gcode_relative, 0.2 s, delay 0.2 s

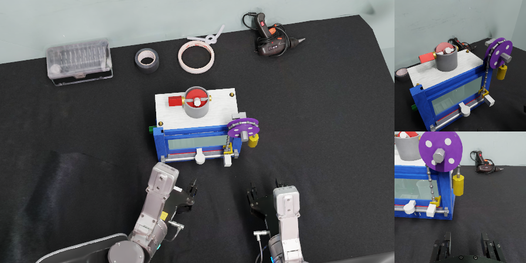R 396 -130 107, 94 1 -34, 0 -100 -1, 46. L 429 48 121, 76 -48 -44, -53 -85 0, 28. Camera 88 58 1110, 41 -6 -91, -14 -99 0

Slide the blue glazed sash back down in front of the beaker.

T1 G91 G1 X0.0 Y0.0 Z0.0 A0.0 B0.0 C0.0 S46.4
T2 G91 G1 X-0.4 Y-0.2 Z-0.4 A0.0 B0.0 C0.0 S30.0
